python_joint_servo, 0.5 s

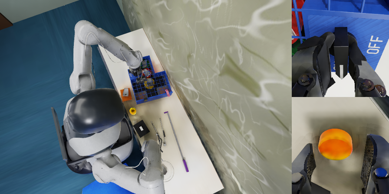R joints 54 -65 -79 -133 -155 -11 -24, 251 -232 18, 0 0 -100, -80 60 0, 50. L joints 112 50 -97 -118 16 -36 -27, 330 316 113, 0 0 -100, -100 -2 0, 13. Camera 227 -186 1360, 9 23 -97, 94 -33 1
right.servo_j([0.942, -1.140, -1.387, -2.318, -2.707, -0.192, -0.424])
right.gripper.move(0.050)
left.servo_j([1.957, 0.875, -1.692, -2.058, 0.281, -0.637, -0.470])
left.gripper.move(0.013)

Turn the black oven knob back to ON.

right.servo_j([0.943, -1.149, -1.392, -2.316, -2.699, -0.190, -0.413])
right.gripper.move(0.021)
left.servo_j([1.964, 0.853, -1.711, -2.057, 0.386, -0.688, -0.434])
left.gripper.move(0.040)
